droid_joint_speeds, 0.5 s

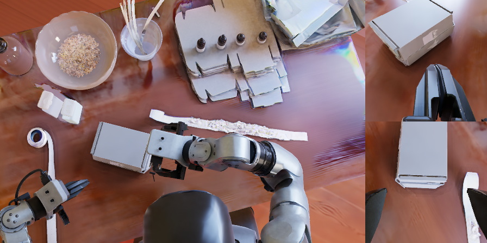R joints -56 -20 30 -31 65 91 -10, 213 48 123, 21 60 -77, 94 -34 -1, 81. L joints 18 57 11 13 -33 -23 -74, 159 231 74, 36 -79 -50, -91 -41 -1, 0. Camera 118 11 1029, 16 -2 -99, -12 -99 0

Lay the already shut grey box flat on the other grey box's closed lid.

[-0.02, -0.02, 0.03, 0.01, 0.07, -0.04, -0.05, 0.00, 0.00, 0.00, 0.00, 0.00, 0.00, 0.00, 0.00, 1.00]
